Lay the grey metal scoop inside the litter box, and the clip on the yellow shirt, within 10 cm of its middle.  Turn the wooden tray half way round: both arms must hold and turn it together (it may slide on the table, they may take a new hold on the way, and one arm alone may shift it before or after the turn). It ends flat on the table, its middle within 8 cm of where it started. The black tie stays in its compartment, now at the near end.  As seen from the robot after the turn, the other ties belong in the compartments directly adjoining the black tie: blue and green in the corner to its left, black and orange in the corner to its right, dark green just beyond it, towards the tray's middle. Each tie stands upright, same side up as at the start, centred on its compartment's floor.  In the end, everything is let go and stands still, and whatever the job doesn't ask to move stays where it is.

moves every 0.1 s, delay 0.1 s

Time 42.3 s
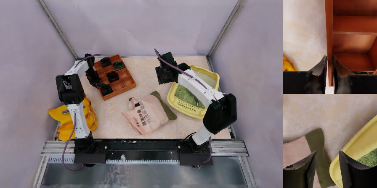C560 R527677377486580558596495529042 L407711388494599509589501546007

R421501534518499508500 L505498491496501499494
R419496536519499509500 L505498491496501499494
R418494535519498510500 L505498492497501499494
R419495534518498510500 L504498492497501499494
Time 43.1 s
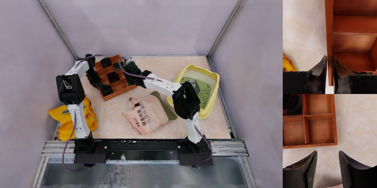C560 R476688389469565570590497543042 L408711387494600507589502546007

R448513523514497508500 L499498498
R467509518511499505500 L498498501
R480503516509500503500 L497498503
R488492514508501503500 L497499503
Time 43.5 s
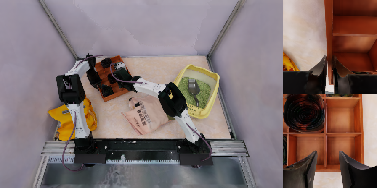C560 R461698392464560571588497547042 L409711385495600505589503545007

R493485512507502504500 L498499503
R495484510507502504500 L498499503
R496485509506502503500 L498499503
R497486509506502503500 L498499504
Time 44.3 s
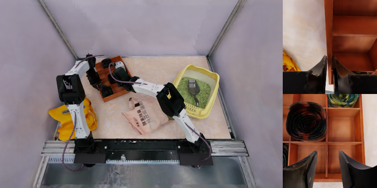C560 R458697395463555575589497546042 L409711385495600504590503544007

R500497501 L500500504
L500499504
L500500504
L500500504
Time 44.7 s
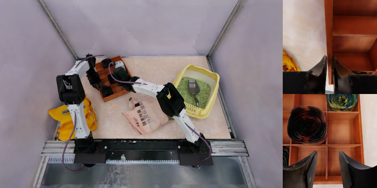C560 R458696396463553576589497546042 L409711385495600504590503544007

R498504499500499501500 L500500504
R496508499501499502500 L500500504
R496519498 L500500504
R498531495 L500500504
R501541493 L500500504
R503543494497500497500 L500500504
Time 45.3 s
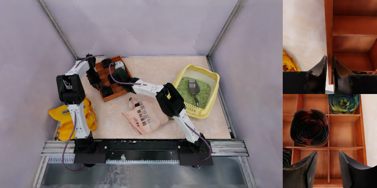C560 R457697396461550577589499546042 L409711385495600504590503544007

R504539495497500497500 L500500504
R505533495496500496500 L500500504
R505525495497500497500 L500500504
R505520496497500497500 L500500504
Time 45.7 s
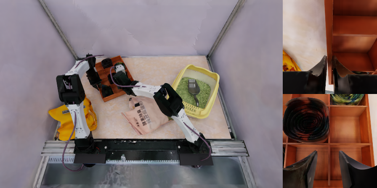C560 R457703396461551577589498546042 L409711385495600504590503544007

R504519496497500497500 L500500503
R505519496497500497500 L500501502
R505519496497500497500
R505519496497500497500
R505519496497500497500
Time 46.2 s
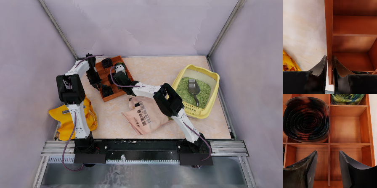C560 R457704396461551577589498546042 L409711385495600504590503544007

R504515497498500498500
R502508498
hold
R499496501
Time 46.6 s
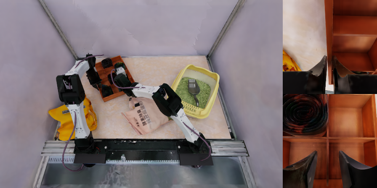C560 R458709394463554575589496546042 L409711385495600504590503544007

R499495501
R499496501
R500497501
R500497501
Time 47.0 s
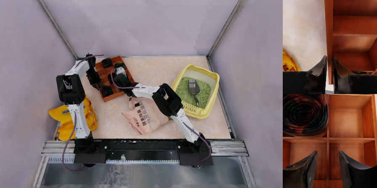C560 R458709394463554576589497546042 L409711385495600504590503544007

R500497500
R500497500
R500498500
R500498500
R500498500500500500460
R500497500500500500460
R500498500500500500473
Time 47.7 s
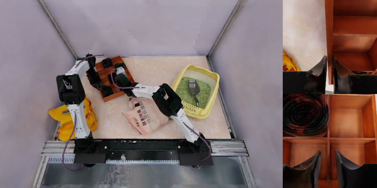C560 R458709395463554576589497546016 L409711385495600505590502544007

R499497500
R499497500
R499498500
R500493499 L500493497
R501489498499500499497 L500486494498499500494
R501481499499498499497 L501480494499498500494
R502474501500497500497 L502473494499497500494
R504470504500494500497 L507472493500494500494
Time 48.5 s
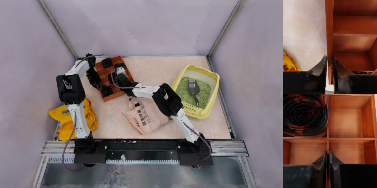C560 R458709394463554575589498546004 L409710385495600504590503544007

R506467507502490501497 L511471493502490500494
R509469510503485500497 L517475490503485499494
R510471511503481501497 L520476486504480500494
R513474511503475500497 L526477480504475500494
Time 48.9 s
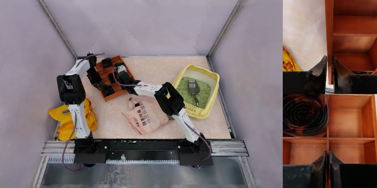C560 R460707396458556571586499551004 L412708384495600502587503549007

R514477512503471500497 L530479477504471501494
R515480513503469501498 L534479477503469501494
R516483513502468500498 L537480477503468502494
R516484512502467501498 L539481478502467501494
